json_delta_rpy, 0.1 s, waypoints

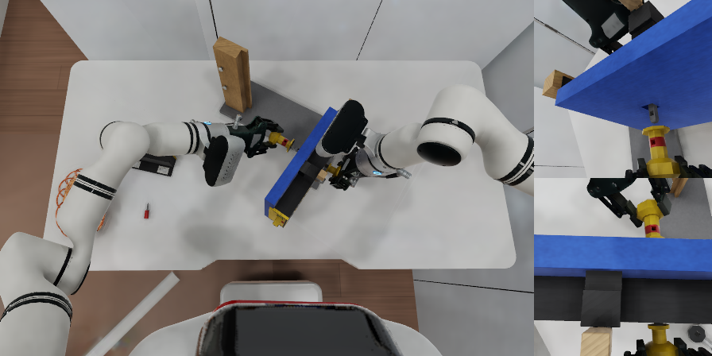R 337 -146 186, 12 18 -98, 85 -53 0, 34. L 423 -5 181, 25 -75 -61, -62 36 -70, 34. Camera 147 19 872, 25 -1 -97, -2 -100 1

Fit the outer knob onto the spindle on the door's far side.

{"right": {"position": {"x": -0.1, "y": 0.0, "z": 0.0}, "rotation": {"roll": 0.2, "pitch": -0.2, "yaw": 0.0}, "grip": 0.00}, "left": {"position": {"x": -3.9, "y": -4.2, "z": 0.6}, "rotation": {"roll": 1.4, "pitch": 0.7, "yaw": 0.0}, "grip": 0.00}}
